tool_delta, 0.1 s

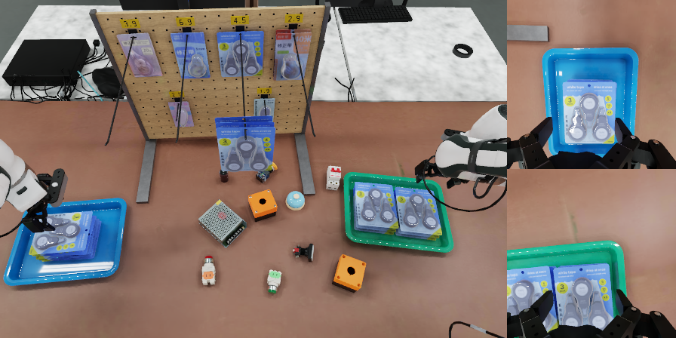R 562 878 523, 0 100 8, 98 2 -19, 89. L -546 824 389, 0 100 0, 8 0 -100, 89. Camera 1010, 0 84 55, 100 0 0

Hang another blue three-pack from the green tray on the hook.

R484491524499492493500 L500500500500500500499
